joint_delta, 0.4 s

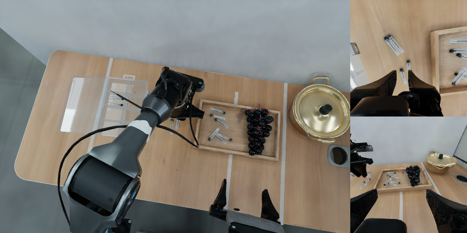R joints 1 8 0 -11 21 14, 180 -163 131, 92 -3 -39, -6 -100 -5, 99. L joints -19 114 -80 1 62 -10, 365 46 53, 0 0 -100, -13 -99 0, 25. Camera 165 8 750, 27 5 -96, 18 -98 0

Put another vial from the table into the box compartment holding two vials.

L486506513499472446501
